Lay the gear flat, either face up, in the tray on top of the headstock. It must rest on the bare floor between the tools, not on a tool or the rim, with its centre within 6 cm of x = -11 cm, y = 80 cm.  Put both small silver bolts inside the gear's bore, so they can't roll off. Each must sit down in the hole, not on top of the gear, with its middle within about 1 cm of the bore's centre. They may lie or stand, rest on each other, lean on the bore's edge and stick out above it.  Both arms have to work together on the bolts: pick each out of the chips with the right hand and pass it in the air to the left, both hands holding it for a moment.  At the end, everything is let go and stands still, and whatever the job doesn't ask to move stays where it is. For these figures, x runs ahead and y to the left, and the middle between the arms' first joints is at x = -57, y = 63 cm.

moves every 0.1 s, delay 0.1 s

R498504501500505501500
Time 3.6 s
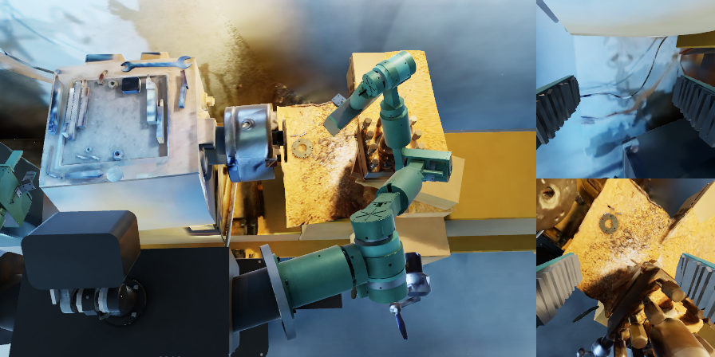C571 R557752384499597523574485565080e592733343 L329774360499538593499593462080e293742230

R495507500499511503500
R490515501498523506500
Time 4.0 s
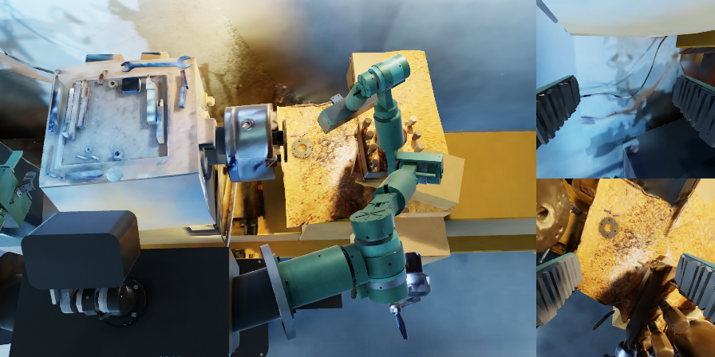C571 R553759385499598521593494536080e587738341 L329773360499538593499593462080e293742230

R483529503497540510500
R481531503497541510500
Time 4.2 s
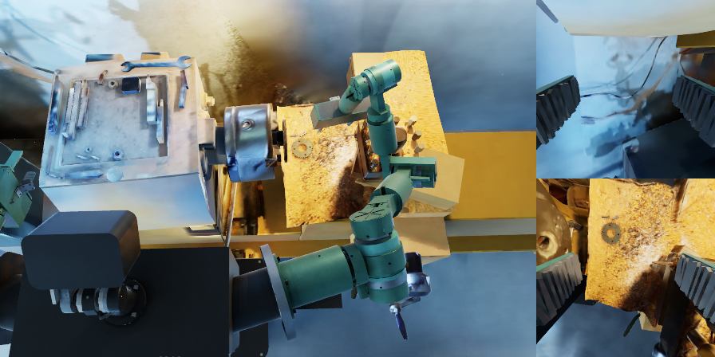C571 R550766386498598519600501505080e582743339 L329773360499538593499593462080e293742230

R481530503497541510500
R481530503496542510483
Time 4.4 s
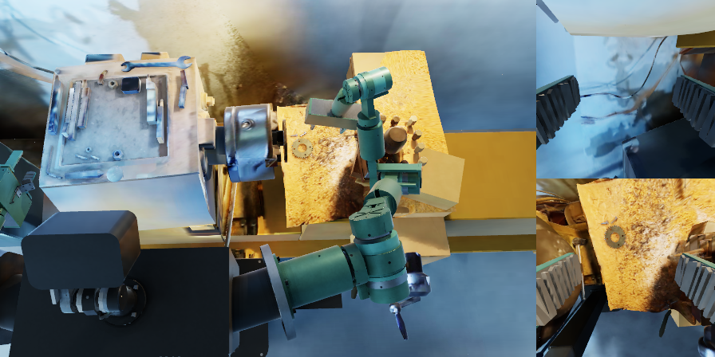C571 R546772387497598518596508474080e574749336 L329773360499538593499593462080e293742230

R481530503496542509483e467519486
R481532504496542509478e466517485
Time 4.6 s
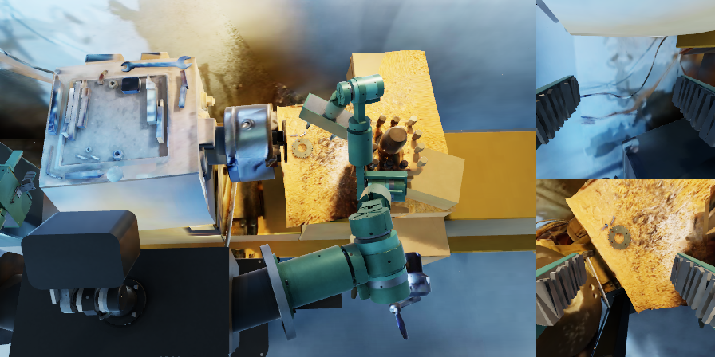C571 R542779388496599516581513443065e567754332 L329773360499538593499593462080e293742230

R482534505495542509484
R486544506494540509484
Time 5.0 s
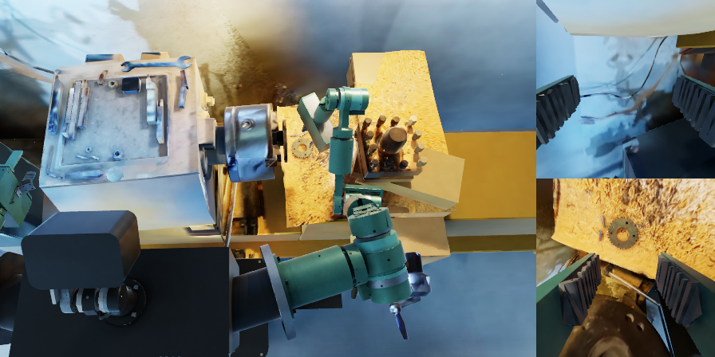C571 R537799391493599512531514406043e552760324 L329773360499538593499593462080e293742230

R502558509494520506500
R501554508495516505500
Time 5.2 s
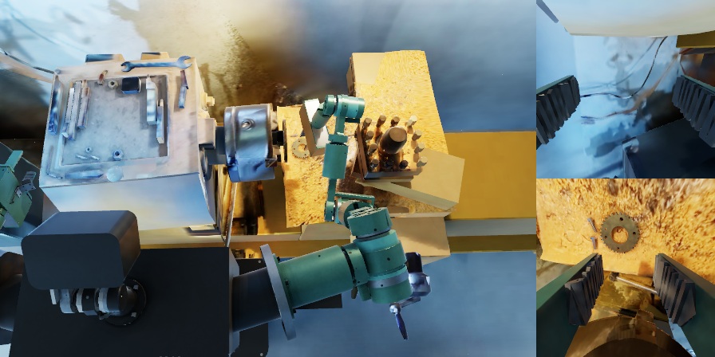C571 R538812393490599509516510402041e549761321 L329773360499538593499593462080e293742230

R498550505496514504500
R493532501497509503500
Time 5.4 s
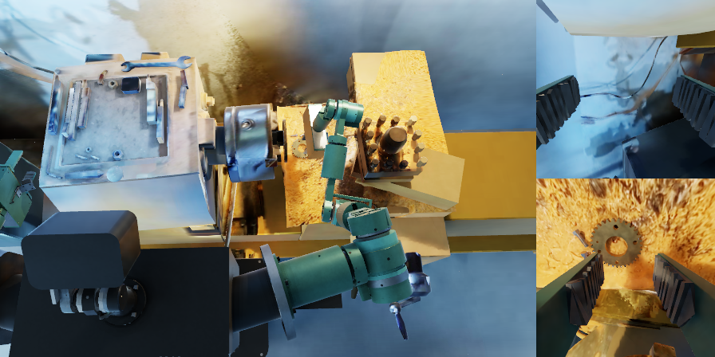C571 R538824394488599507505507400041e547762321 L329773360499538593499593462080e293742230

R490515497498504502500
R494506498
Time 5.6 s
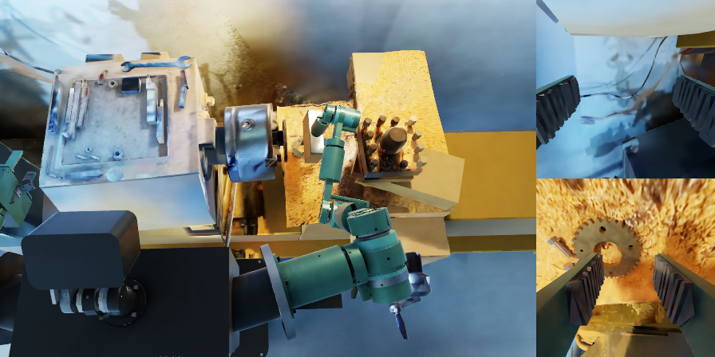C571 R536828393487599505502505400041e546762320 L329773360499538593499593462080e293742230

R498500500
R499498501
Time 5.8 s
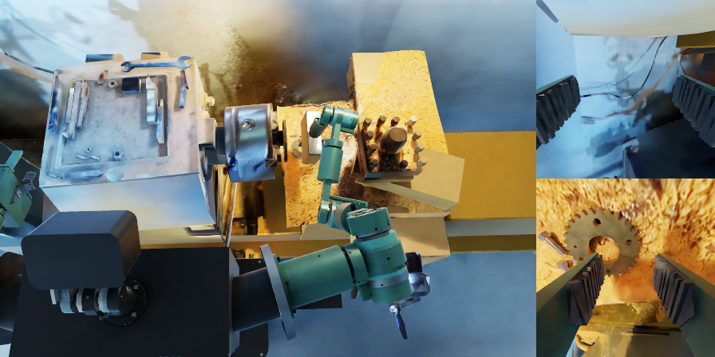C571 R535829392487599505502505400041e545762320 L329773360499538593499593462080e293742230

R499498501
R499497501
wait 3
R499503500
R498506499499500500500
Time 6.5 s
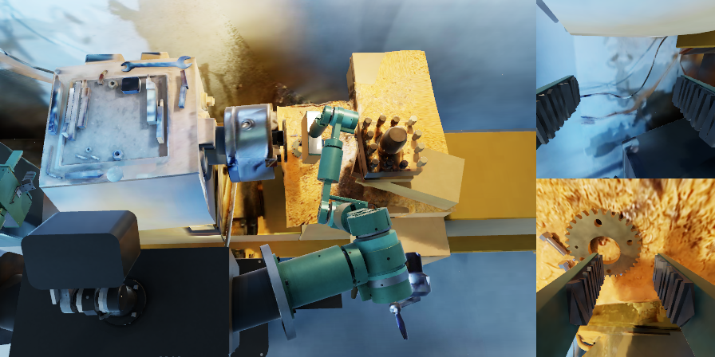C571 R535829393487599505501505400041e545762320 L329773360499538593499593462080e293742230

R498511499498501500500
R497516499
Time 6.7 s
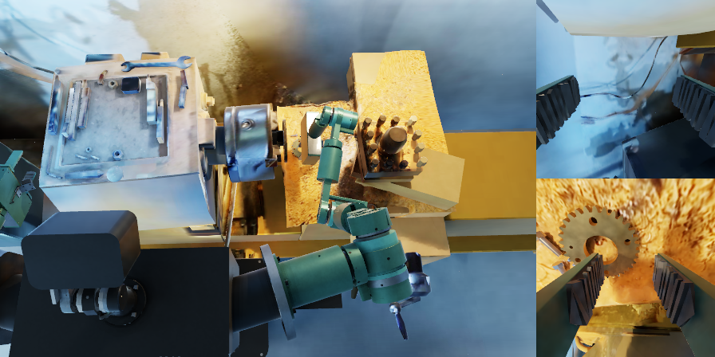C571 R535831392487599504501504400041e545762320 L329773360499538593499593462080e293742230

R498513500
R500508500
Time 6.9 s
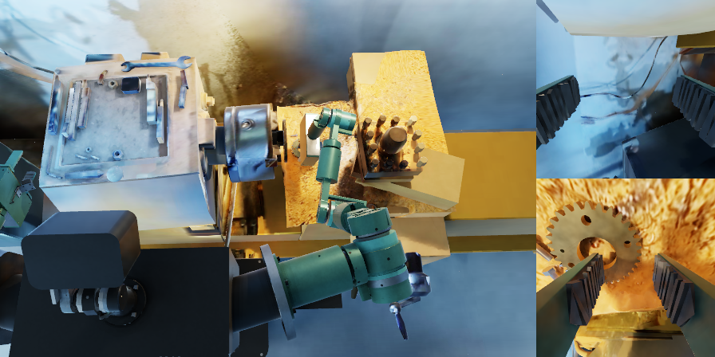C571 R534834392487599503500504400041e545762320 L329773360499538593499593462080e293742230

R500504500499500500471
R500501500499500500471
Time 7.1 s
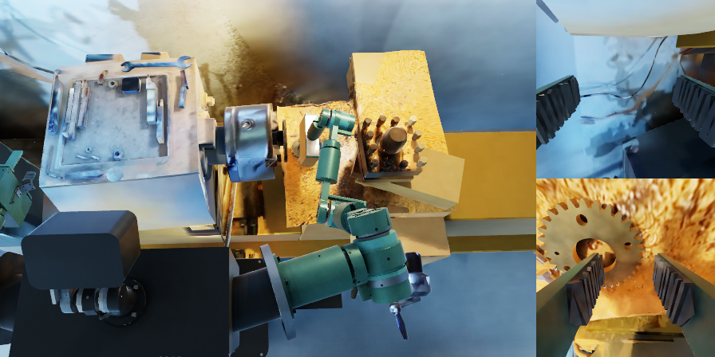C571 R534835392487599503500503400032e545762320 L329773360499538593499593462080e293742230

R500500500500500500480
R500500500500499500488
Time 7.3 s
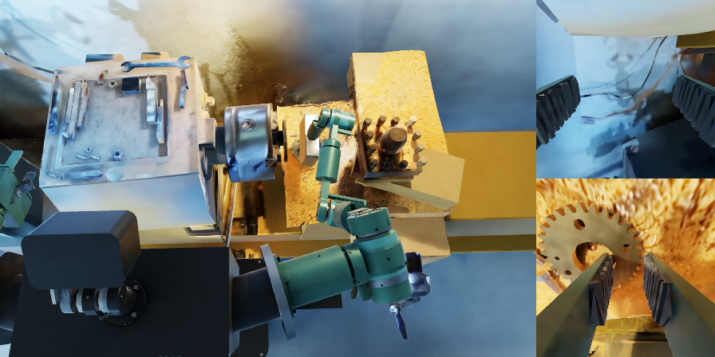C571 R534835393487599503500503400024e545761321 L329773360499538593499593462080e293742230

R500499500500500500488
R500500500500500500488
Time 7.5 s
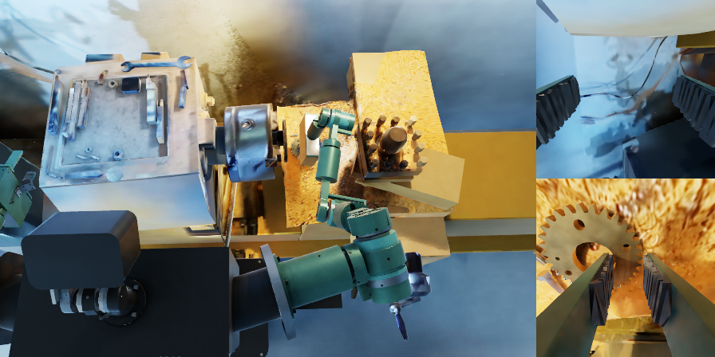C571 R534835393487599503500503400024e545761321 L329773360499538593499593462080e293742230

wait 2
R501491500
R501482500
R501463503
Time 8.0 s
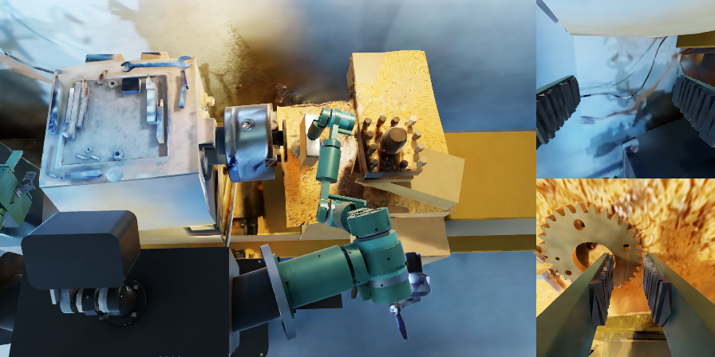C571 R534832391487599502501502400024e545761321 L329773360499538593499593462080e293742230

R502447507
R501440512500500501490
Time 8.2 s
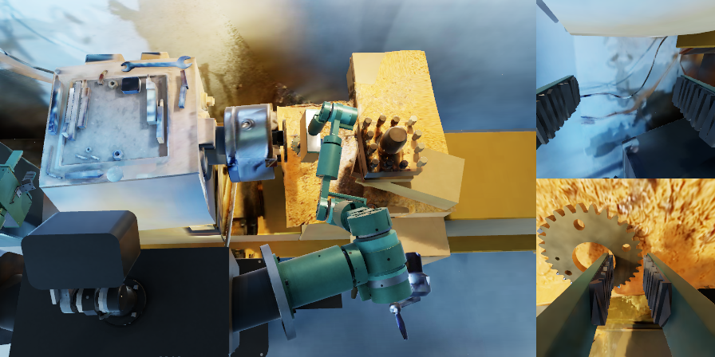C571 R534820393486599502501502400024e545759324 L329773360499538593499593462080e293742230

R501436515
R500434517501500502490
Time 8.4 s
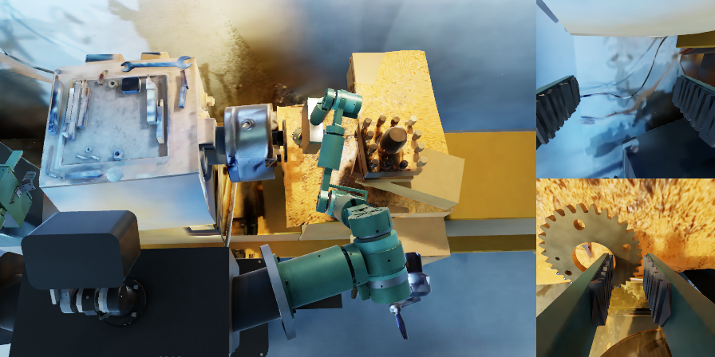C571 R534806396486599502501502400024e545756330 L329773360499538593499593462080e293742230

R500435518
R500435518
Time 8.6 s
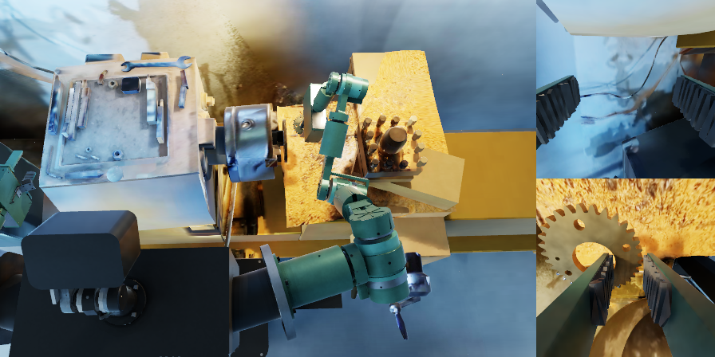C571 R534792400484599502501502400024e545750337 L329773360499538593499593462080e293742230

R500434518500500501490
R498435518500500502490
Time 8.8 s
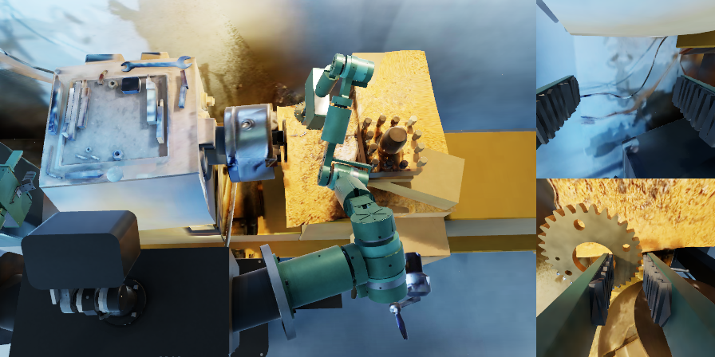C571 R534778404484599502501502400024e545742345 L329773360499538593499593462080e293742230

R496434517
R487436513501500502490
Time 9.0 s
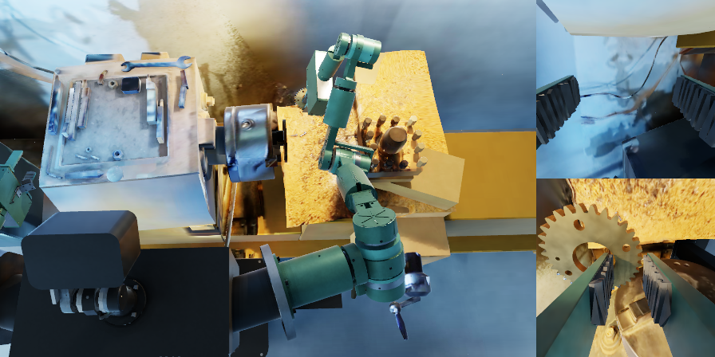C571 R533764407483598502500502400024e544733352 L329773360499538593499593462080e293742230

R478438510
R464446502500500502490
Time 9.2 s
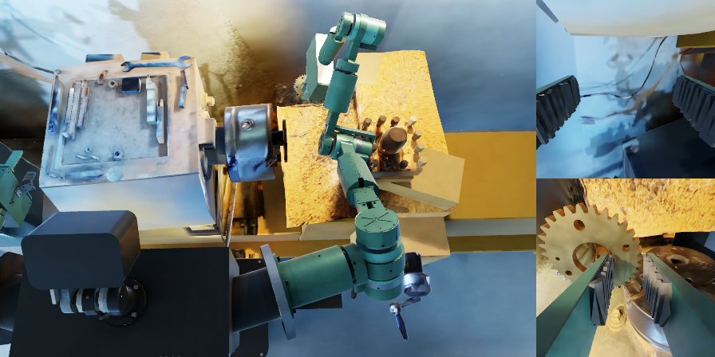C571 R529751409482598502500502400024e541724357 L329773360499538593499593462080e293742230

R451455495500500503490
R443471488500500503490
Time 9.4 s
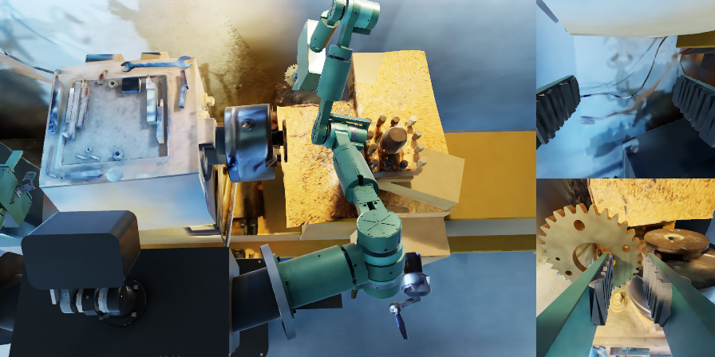C571 R519741408479598502499502400024e535718359 L329773360499538593499593462080e293742230

R438483483500499503490
R436491480
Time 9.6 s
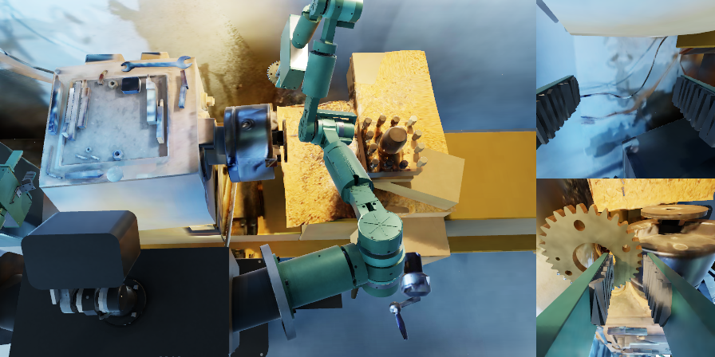C571 R506738404477597502499502400024e526715357 L329773360499538593499593462080e293742230

R436494479500499502490
R436495479500500503490
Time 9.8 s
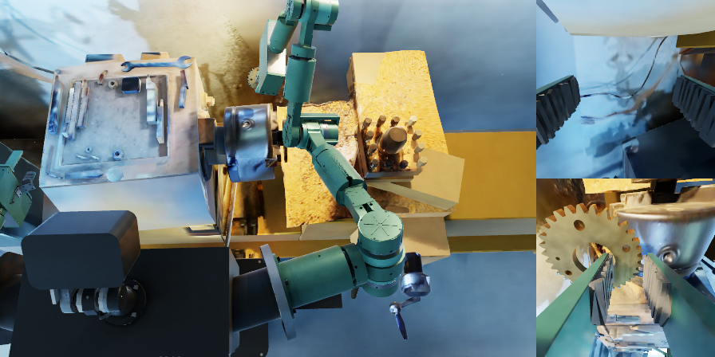C571 R492736399476597501499501400024e517715353 L329773360499538593499593462080e293742230

R436495479500500503490
R435495478500499503490
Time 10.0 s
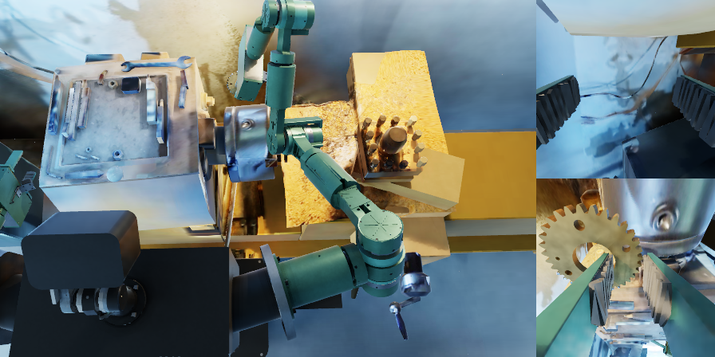C571 R478735394474597502498501400024e508713348 L329773360499538593499593462080e293742230

R436496478
R436496478500499502490e477493484
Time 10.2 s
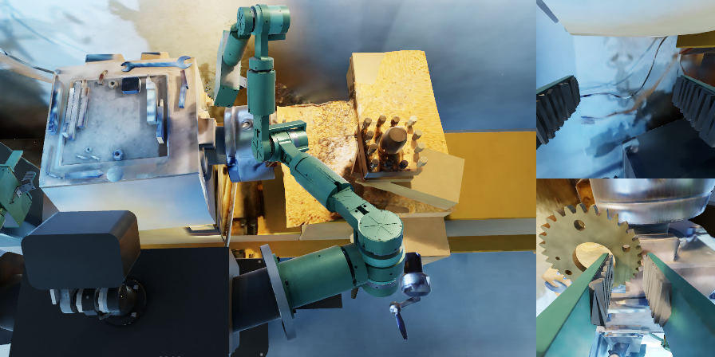C571 R465734389473596502499501400024e501712344 L329773360499538593499593462080e293742230

R435495478500499503490e481491487
R437496479500499503490
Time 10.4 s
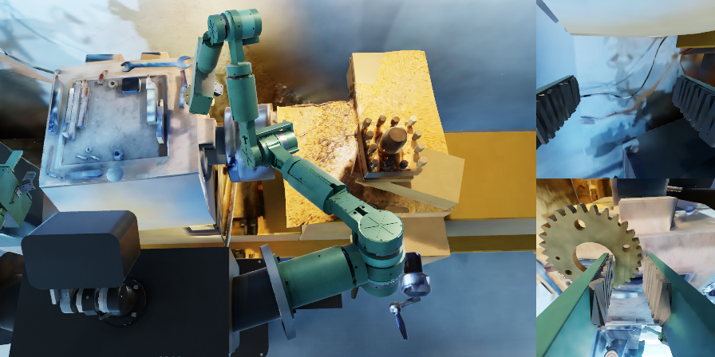C571 R451734384471596502498501400024e496710340 L329773360499538593499593462080e293742230

R437496479
R435498479500499502490
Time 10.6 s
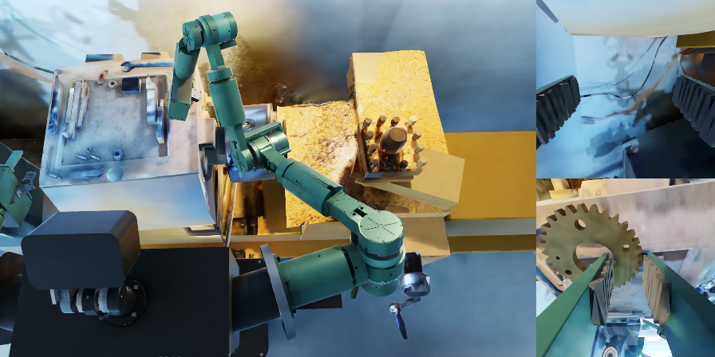C571 R437733379469595501498501400024e493706338 L329773360499538593499593462080e293742230

R437500481501499503490
R443510485501499503490
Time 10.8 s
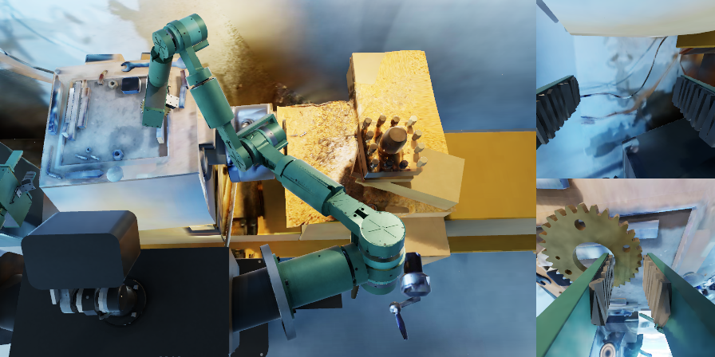C571 R423733375467594501498501400024e492702338 L329773360499538593499593462080e293742230

R448520490
R466519495500500501490
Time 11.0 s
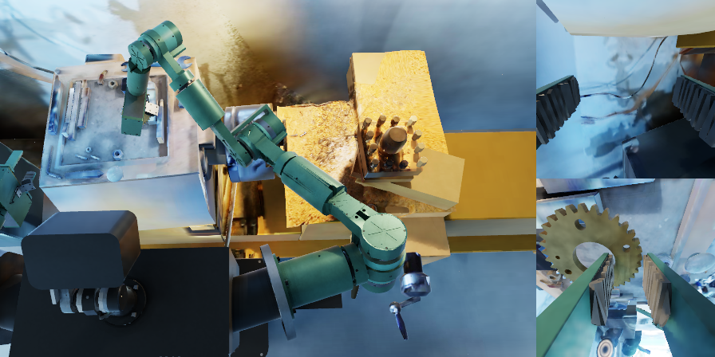C571 R411738372466594501499501400024e492697339 L329773360499538593499593462080e293742230

R482514500
R492508500
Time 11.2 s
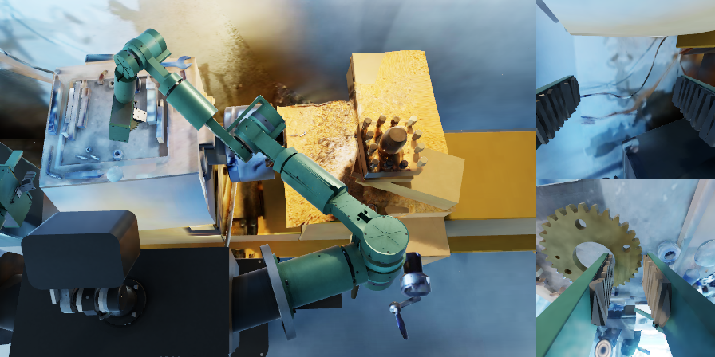C571 R407741371465594501499501400024e492694340 L329773360499538593499593462080e293742230

hold
hold
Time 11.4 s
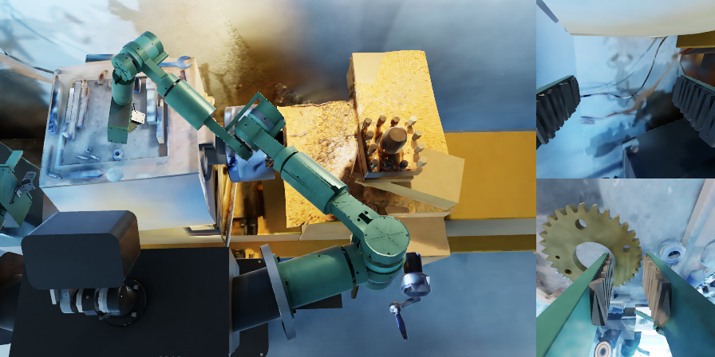C571 R407742371465594501499501400024e492693340 L329773360499538593499593462080e293742230

hold
R500504500
R500509500
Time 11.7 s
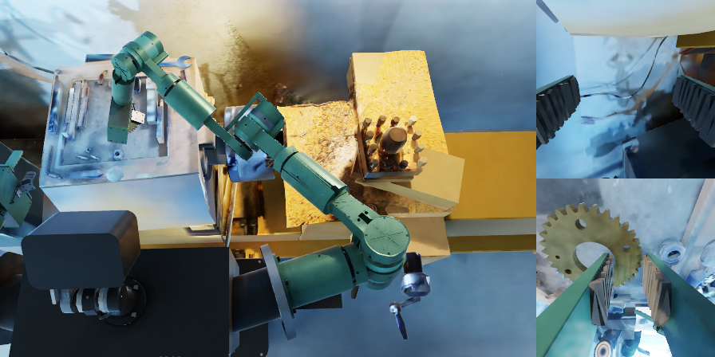C571 R407742371465594502499501400024e492693340 L329773360499538593499593462080e293742230

R500516500
R500522499
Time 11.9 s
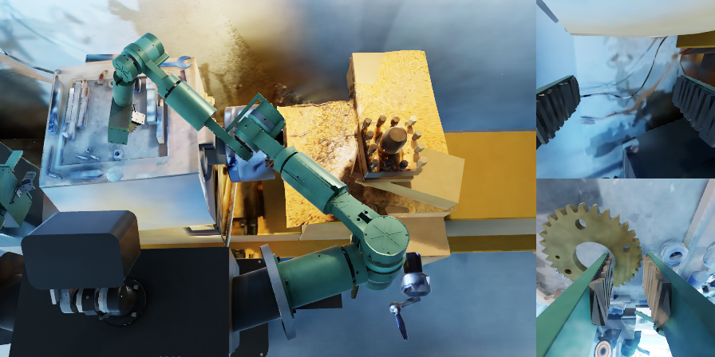C571 R406745371465594501499501400024e492696339 L329773360499538593499593462080e293742230

R500518499
R500512500e507505505
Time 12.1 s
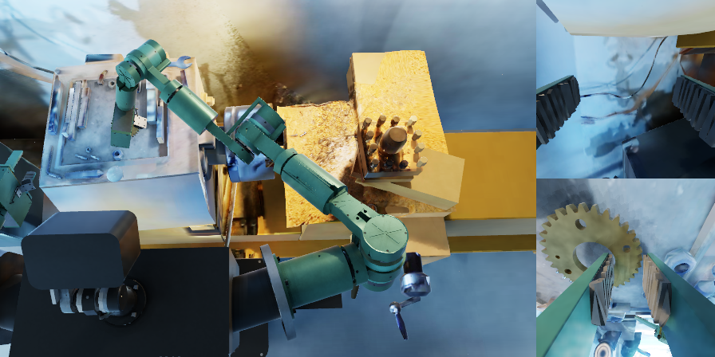C571 R407750370465594501499501400024e493698340 L329773360499538593499593462080e293742230

R500506500500500501514e507501506
R500501501500500501513
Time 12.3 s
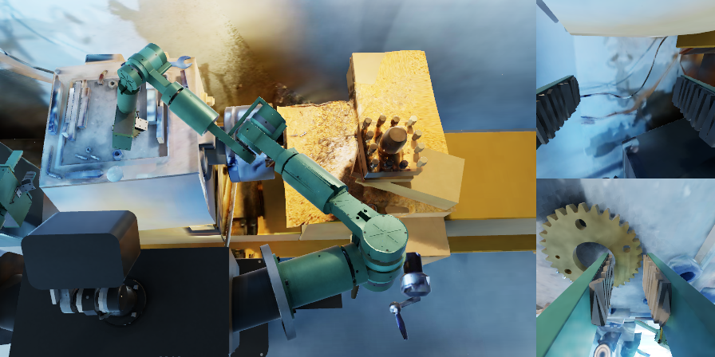C571 R407751370465593501499501400029e494698340 L329773360499538593499593462080e293742230

R500501500500500500507
hold
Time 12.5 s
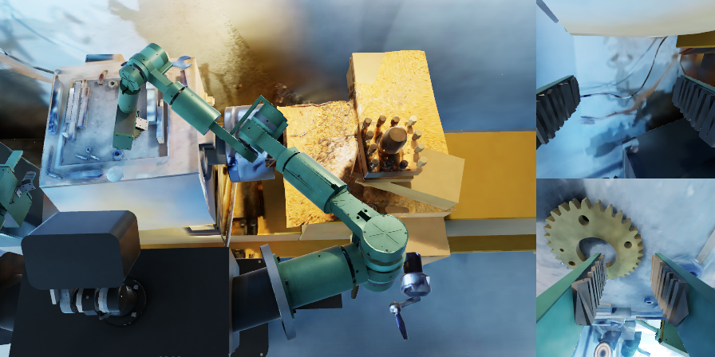C571 R406751371464593501499501400037e494699341 L329773360499538593499593462080e293742230

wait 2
R502492500500499500500
R503483500501498500500
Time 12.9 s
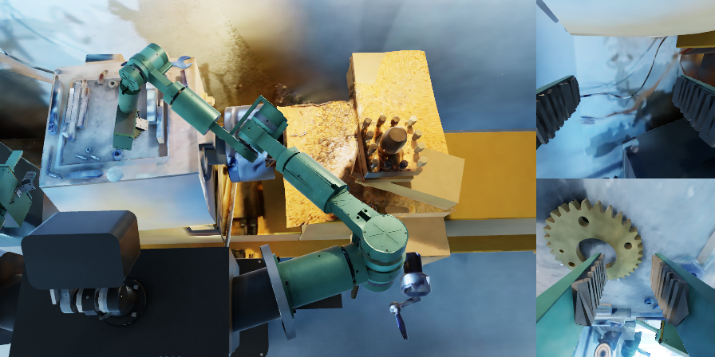C571 R407750371464593501500501400037e494698341 L329773360499538593499593462080e293742230

R507465501502495499500
R511450502502493499500
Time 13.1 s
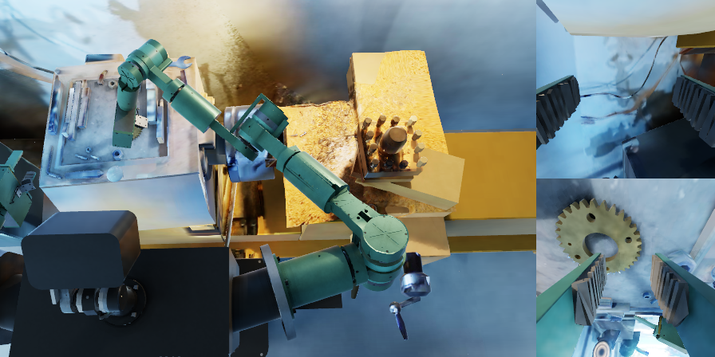C571 R408743371465594501503503400037e494694342 L329773360499538593499593462080e293742230

R531459509506481498500 L498499509500501502500
R551473515510469497500 L496498517499502504500
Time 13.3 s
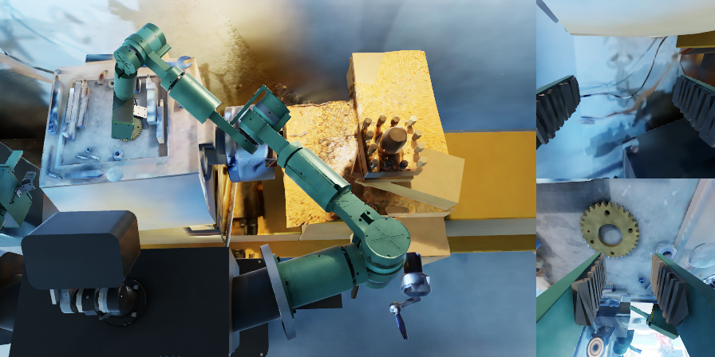C571 R413732372465594500518507402037e498691345 L329773362499538593498592462080e292743232

R560488520511466496494 L494493536498505508494
R563497521511465496494e547506528 L493490553498508511494
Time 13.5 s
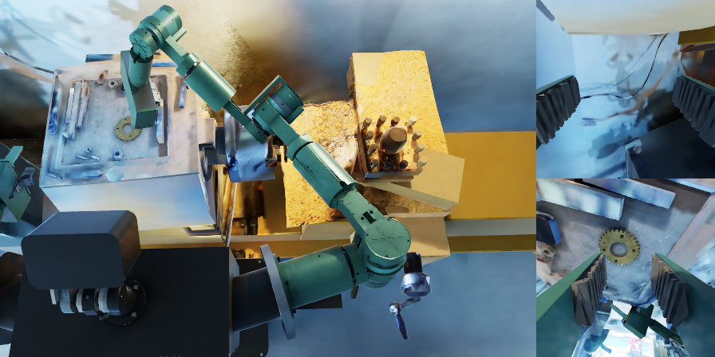C571 R426729377468595500544515411034e506691351 L328773368500540591492591460077e286743242

R563503520510465496494e549506526 L497480560499512513493
R563504520510464496500 L501472561499516514495
